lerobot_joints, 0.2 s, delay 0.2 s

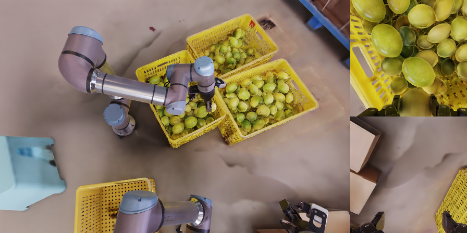R joints 45 -126 110 -93 -69 -40, 376 -440 429, 48 2 -87, 0 100 2, 88. L joints 47 -94 107 -117 -98 -9, 444 106 277, 9 -27 -96, 57 80 -18, 49. Camera 89 -85 1158, 19 27 -95, 82 -57 0
{"right_j1.pos": 44.9, "right_j2.pos": -126.3, "right_j3.pos": 109.8, "right_j4.pos": -93.4, "right_j5.pos": -69.2, "right_j6.pos": -40.4, "right_grip.pos": 100, "left_j1.pos": 47.5, "left_j2.pos": -93.8, "left_j3.pos": 107.2, "left_j4.pos": -117.4, "left_j5.pos": -98.0, "left_j6.pos": -8.9, "left_grip.pos": 55}

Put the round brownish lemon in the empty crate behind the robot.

{"right_j1.pos": 44.9, "right_j2.pos": -126.3, "right_j3.pos": 109.8, "right_j4.pos": -93.4, "right_j5.pos": -69.2, "right_j6.pos": -40.4, "right_grip.pos": 100, "left_j1.pos": 52.7, "left_j2.pos": -103.5, "left_j3.pos": 103.7, "left_j4.pos": -100.9, "left_j5.pos": -96.6, "left_j6.pos": -10.9, "left_grip.pos": 9}
